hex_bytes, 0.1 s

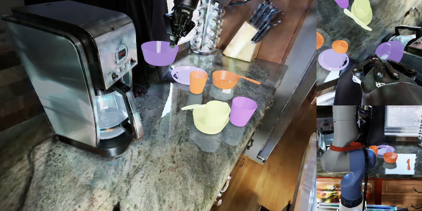R 53 184 588, -24 96 -15, -76 -28 -59, 2. Camera 422, 1 60 80, 100 -1 0

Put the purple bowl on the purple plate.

77C6B57FF800800800FF6
